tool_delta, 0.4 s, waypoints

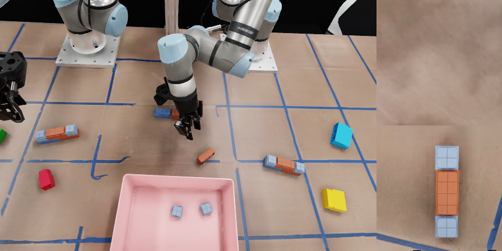R -446 534 336, 0 100 0, 26 0 -97, 50. L 59 653 344, 25 91 -33, 53 16 83, 50. Camera 714, 5 87 49, 100 -6 0

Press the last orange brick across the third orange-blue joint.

R500500500500500500500 L441471527505458541500
